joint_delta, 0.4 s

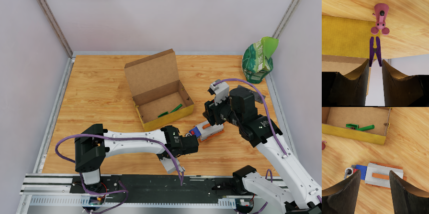R joints 26 51 54 -37 -8 -6, 244 -166 222, 67 48 -57, 58 -81 0, 49. L joints -77 103 78 -72 -28 69, 175 52 120, 43 22 -88, -53 84 -5, 20. Camera -162 10 956, 50 2 -87, 1 -100 -1

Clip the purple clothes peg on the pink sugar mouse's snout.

R500504500500501500501 L496508486497495502499
